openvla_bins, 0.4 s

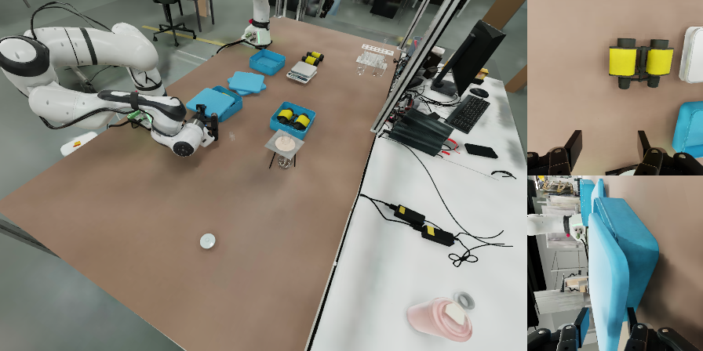R -289 -309 1082, 0 -61 79, -8 79 61, 46. L 392 -1061 1474, -36 63 68, -44 53 -72, 62. Camera 776, 7 -59 -80

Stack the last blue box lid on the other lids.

128 128 129 128 128 128 136 128 128 128 128 128 128 180
